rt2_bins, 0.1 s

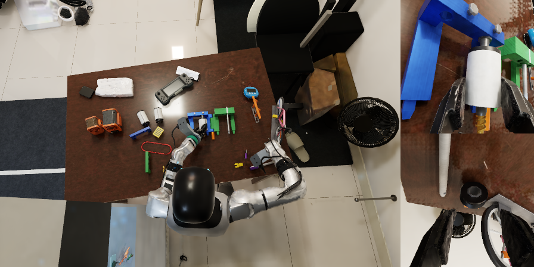R 250 -343 58, 16 -33 -93, 90 44 0, 50. L 373 -7 43, 76 -40 -51, 6 -74 67, 40. Camera 1 -12 1078, 31 2 -95, 1 -100 -1

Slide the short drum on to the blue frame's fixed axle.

0 128 128 128 128 128 128 94 130 128 128 128 128 128 139
